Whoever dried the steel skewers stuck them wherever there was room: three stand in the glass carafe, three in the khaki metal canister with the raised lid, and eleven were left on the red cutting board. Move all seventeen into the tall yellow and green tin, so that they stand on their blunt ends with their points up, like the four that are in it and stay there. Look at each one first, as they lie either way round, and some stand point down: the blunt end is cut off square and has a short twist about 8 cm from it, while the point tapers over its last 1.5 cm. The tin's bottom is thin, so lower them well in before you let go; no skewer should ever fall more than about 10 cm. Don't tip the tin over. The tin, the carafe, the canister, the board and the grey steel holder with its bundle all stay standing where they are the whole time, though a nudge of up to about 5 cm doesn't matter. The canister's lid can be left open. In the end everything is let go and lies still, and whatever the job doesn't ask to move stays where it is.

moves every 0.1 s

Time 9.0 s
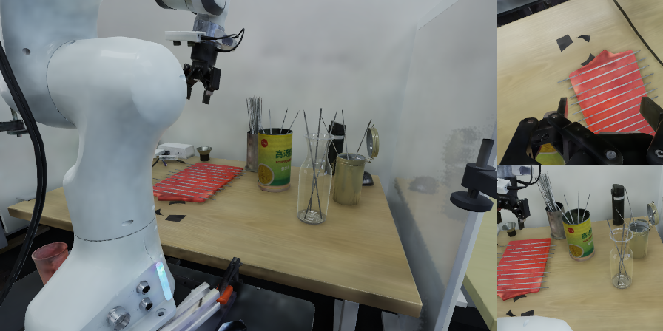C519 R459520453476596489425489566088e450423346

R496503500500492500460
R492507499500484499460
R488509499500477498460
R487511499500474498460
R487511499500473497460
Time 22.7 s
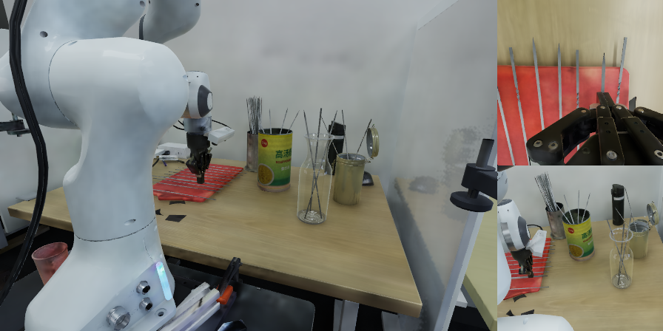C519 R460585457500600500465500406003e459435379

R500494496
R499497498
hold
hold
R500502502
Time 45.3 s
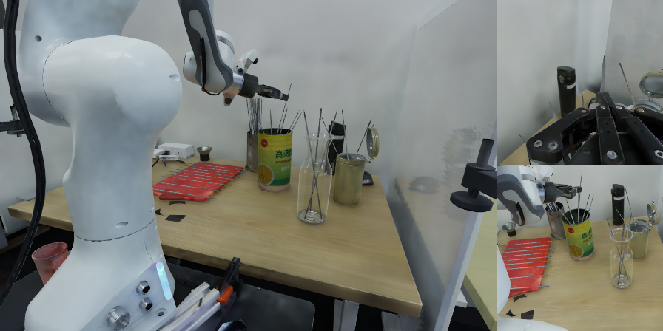C519 R534517484592527528529498404003e462430369

R494512503503499498497
R494510503503499498497
R494508503503499497497
R494508503503499497497
R494508504503498498497
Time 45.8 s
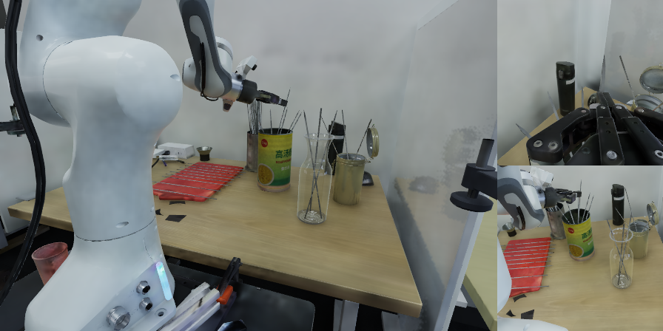C519 R534521483592527527529498404003e462431371

R495507504504498498497
R496503504504498498497
R496501504503499498497
R496499503503499498497
R496499504503499498497
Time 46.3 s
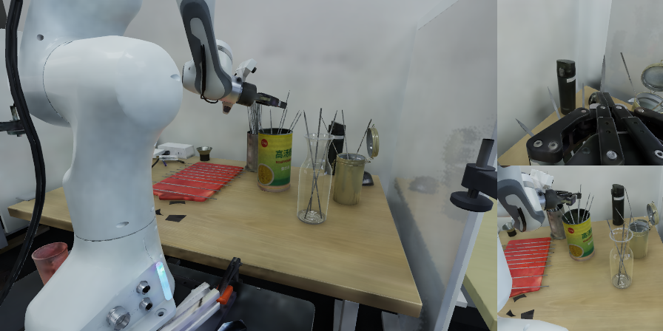C519 R533523483592527528529498404003e463431372

R496499504503499498497
R497499503503499498497
R498500502
hold
hold
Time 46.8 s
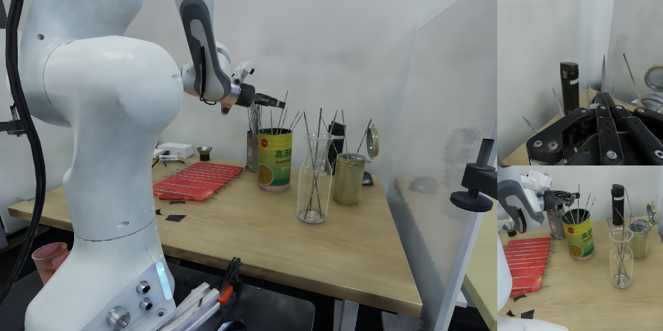C519 R532523484592524529530500405003e462432372

hold
hold
hold
hold
R501499499499500500518
R500499499499500500518
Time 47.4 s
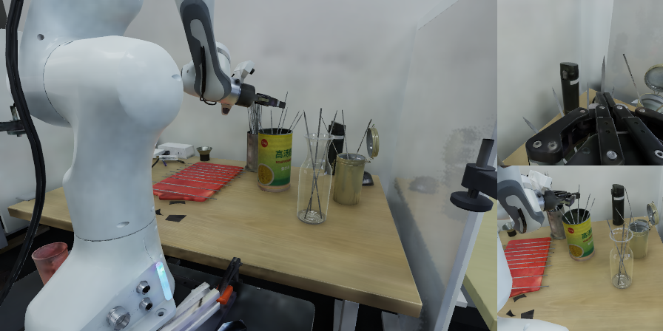C519 R532523484593524529530500405009e462432372

R489495495499500501515
R477491492499501502507
R464489486499503508500
R455487479499506514500
R458486478499506515500
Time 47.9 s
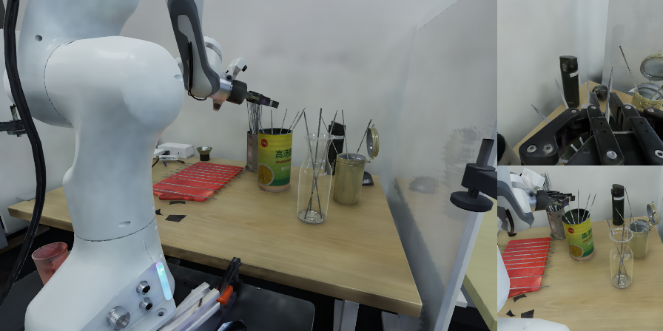C519 R524521482592531526526503404020e459430369

R459490474499506516500
R460498471499505517500
R459505469498505518500
R459512469498505519500
R460517469499505520500
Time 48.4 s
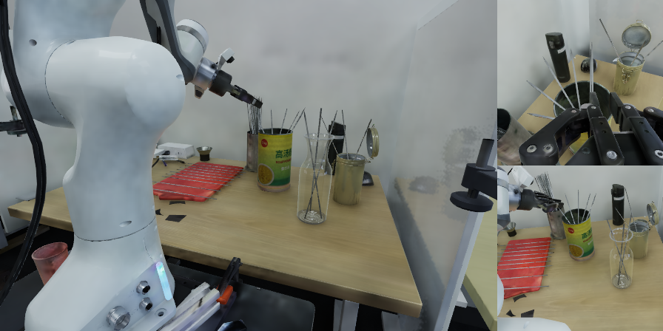C519 R510522473586548518516508402020e453426361

R463519471499505519500
R464523474499505519500
R464527477500505520500
R467525482500504518500
R467528487500504519500
